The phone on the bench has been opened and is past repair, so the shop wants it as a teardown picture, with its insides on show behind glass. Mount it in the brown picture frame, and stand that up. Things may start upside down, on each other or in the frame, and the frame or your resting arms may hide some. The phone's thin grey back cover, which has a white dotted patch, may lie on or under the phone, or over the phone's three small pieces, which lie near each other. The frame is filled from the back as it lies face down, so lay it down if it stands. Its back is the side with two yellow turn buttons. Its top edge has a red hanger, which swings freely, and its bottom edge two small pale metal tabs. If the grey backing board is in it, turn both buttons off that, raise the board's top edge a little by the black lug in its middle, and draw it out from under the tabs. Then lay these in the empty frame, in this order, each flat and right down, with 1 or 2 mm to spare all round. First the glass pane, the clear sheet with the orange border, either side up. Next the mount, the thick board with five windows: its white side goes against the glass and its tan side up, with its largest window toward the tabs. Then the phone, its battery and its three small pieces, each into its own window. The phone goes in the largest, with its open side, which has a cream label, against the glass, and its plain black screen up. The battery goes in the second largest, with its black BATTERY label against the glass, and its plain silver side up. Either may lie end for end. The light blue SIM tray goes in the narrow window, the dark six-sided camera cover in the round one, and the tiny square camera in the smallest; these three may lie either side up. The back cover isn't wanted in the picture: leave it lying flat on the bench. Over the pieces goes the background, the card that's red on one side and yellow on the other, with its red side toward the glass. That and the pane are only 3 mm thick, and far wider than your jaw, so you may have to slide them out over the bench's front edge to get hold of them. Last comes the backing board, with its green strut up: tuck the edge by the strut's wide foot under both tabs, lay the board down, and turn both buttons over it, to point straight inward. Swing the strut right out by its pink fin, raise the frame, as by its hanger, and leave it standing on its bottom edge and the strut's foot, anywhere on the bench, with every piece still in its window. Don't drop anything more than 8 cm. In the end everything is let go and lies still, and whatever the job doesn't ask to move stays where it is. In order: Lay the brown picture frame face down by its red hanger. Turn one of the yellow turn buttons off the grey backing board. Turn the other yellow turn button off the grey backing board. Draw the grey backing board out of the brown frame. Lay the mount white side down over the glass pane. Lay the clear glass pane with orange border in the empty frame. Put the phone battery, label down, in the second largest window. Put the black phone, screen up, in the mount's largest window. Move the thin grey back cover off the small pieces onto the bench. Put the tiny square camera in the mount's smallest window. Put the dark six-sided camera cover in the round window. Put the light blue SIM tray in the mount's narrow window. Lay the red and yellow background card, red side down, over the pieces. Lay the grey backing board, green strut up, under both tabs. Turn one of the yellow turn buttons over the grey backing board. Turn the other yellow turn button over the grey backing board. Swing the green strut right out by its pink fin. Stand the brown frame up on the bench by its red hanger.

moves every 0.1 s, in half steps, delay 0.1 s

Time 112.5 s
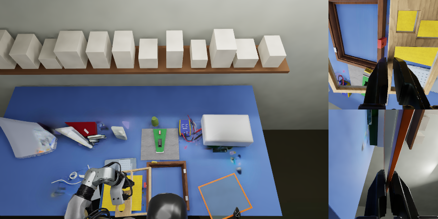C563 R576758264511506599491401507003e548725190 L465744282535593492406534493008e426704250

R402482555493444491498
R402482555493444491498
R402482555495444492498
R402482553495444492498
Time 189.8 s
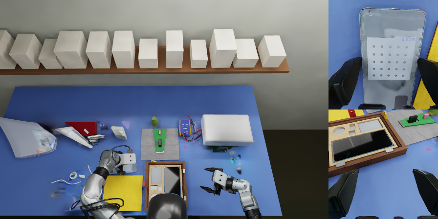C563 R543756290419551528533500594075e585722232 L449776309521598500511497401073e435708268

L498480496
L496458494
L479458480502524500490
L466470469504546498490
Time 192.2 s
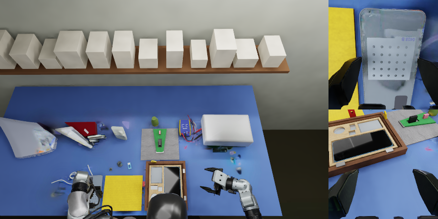C563 R543756290419551528533500594075e585722232 L415776272500597477400499495073e427706253

L492498493
L492498493
L492498493
L492498493
L492498493
L492498493
L494498496
L494498496
L494498496
L494498496
L494498496
L496498496
L496498496
L496498498
L496498498
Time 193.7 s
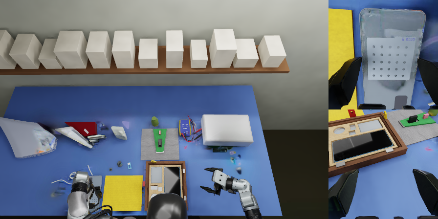C563 R543756290419551528533500594075e585722232 L415776272500597477400498494073e427706253

L496498498
L492498493
L491500491
L491500491
L492500493
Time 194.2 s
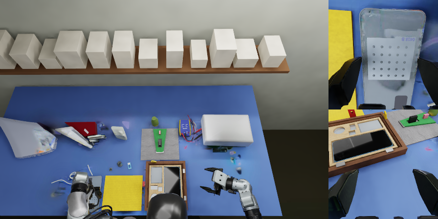C563 R543756290419551528533500594075e585722232 L414776271500597477400499493073e427706253

L492498495
L494498496
L494498496
L494498498
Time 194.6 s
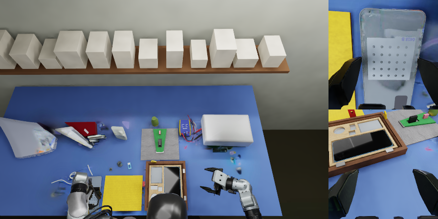C563 R543756290419551528533500594075e585722232 L414776271500597477400499494073e427706253

L494498496
L494498496
L494498496
L494498496
L494498496
L494498496
L494498496
L494498498
L494498496
L494498496500500502514
L494498496500500502510
L496498498500498502509
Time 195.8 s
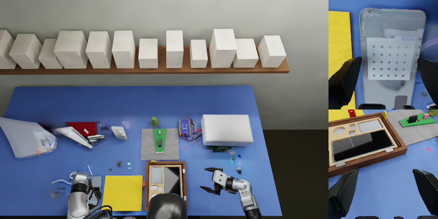C563 R543756290419551528533500594075e585722232 L414776271500597477400499494080e427706253

L496498498
L496498496
L498498498
L498498498
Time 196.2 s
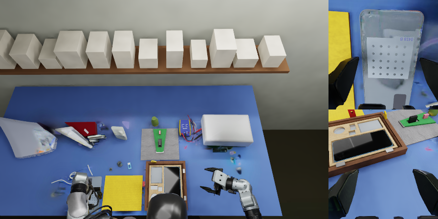C563 R543756290419551528533500594075e585722232 L414776271500597477400498494081e427705253

L496498496
L498498498
L498462498
L496428498
L496438496
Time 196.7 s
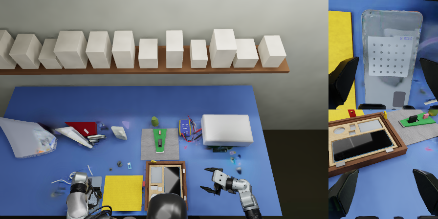C563 R543756290419551528533500594075e585722232 L414770272500598479400499493081e427704252

L495472490
L499494492
L498496498
L496496498
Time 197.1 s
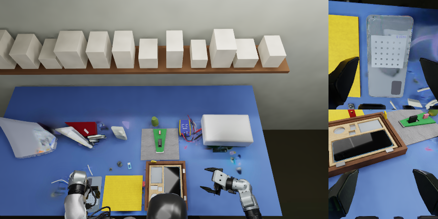C563 R543756290419551528533500594075e585722232 L414767271500597477400498493081e427702251

L496496500
L496496500
L496496500
L498498500
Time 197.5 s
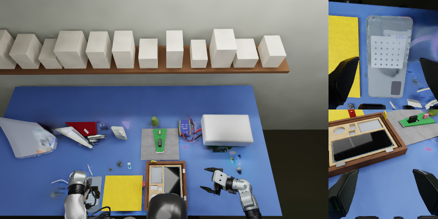C563 R543756290419551528533500594075e585722232 L414767271500597477400498493081e427702251

L498498500
hold
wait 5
L488490553519488512492
L478480605536474523492
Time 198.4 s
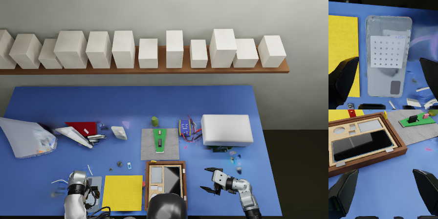C563 R543756290419551528533500594075e585722232 L413767272497598479400496492079e427702252

L485476645546464526485
L496476652546460524490
L515478648540452523482
L523478644534444523487
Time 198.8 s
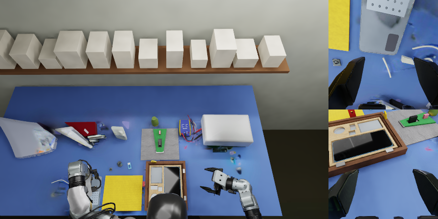C563 R543756290419551528533500594075e585722232 L411763297481598502406483469059e431705260

L537484593520430506479
L535486541507420490485
L537490493501418462486
L549494486504426444493
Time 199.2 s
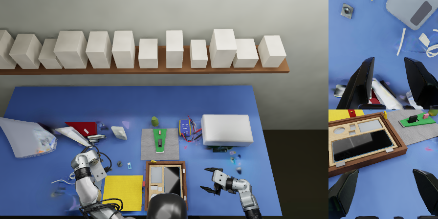C563 R543756290419551528533500594075e585722232 L416762306481598499428485432036e434709266

L551498490509426440500
L552498504512426443500
L561506517506424448500
L559514519500420452500
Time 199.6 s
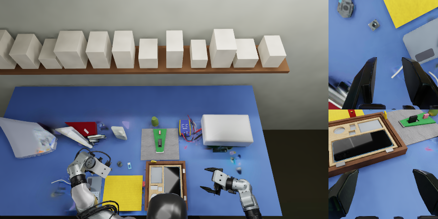C563 R543756290419551528533500594075e585722232 L422764303512599500464504407033e431711261

L557522512485420457500e498500496
L552526504477420460500e502502502
L534522499480448474500
L522516496489474487500
